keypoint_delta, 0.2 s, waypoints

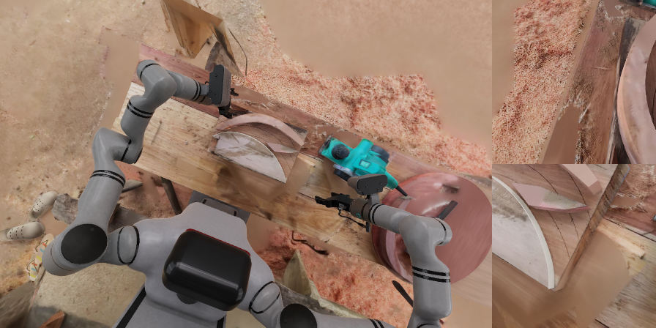R 281 744 -194, -30 95 -3, 95 30 11, 62. L -43 786 128, 50 87 -4, -9 1 -100, 64. Camera 908, 0 99 -10, 100 0 0

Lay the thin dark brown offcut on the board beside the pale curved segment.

R500500500496499499504501501 L488498502500499493501501502
